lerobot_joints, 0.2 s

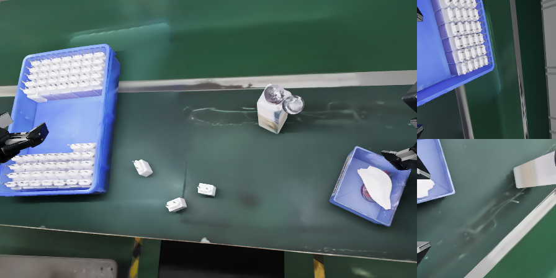R joints 39 -53 -32 -126 1 49 64, 315 -458 164, 33 23 -92, 74 -67 10, 74. L joints 25 16 28 -151 7 74 -37, 356 335 221, 78 -21 -60, -25 -97 2, 107. Camera 160 -194 715, 28 20 -94, 5 -98 -19
{"right_j1.pos": 38.5, "right_j2.pos": -52.8, "right_j3.pos": -31.6, "right_j4.pos": -125.8, "right_j5.pos": 1.2, "right_j6.pos": 48.9, "right_j7.pos": 63.9, "right_grip.pos": 69, "left_j1.pos": 24.9, "left_j2.pos": 15.7, "left_j3.pos": 28.5, "left_j4.pos": -151.4, "left_j5.pos": 6.7, "left_j6.pos": 73.9, "left_j7.pos": -36.8, "left_grip.pos": 100}

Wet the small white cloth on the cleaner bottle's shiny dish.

{"right_j1.pos": 43.4, "right_j2.pos": -54.6, "right_j3.pos": -32.2, "right_j4.pos": -127.4, "right_j5.pos": 4.0, "right_j6.pos": 48.5, "right_j7.pos": 65.2, "right_grip.pos": 61, "left_j1.pos": 24.9, "left_j2.pos": 15.7, "left_j3.pos": 28.5, "left_j4.pos": -151.4, "left_j5.pos": 6.7, "left_j6.pos": 73.9, "left_j7.pos": -36.8, "left_grip.pos": 100}
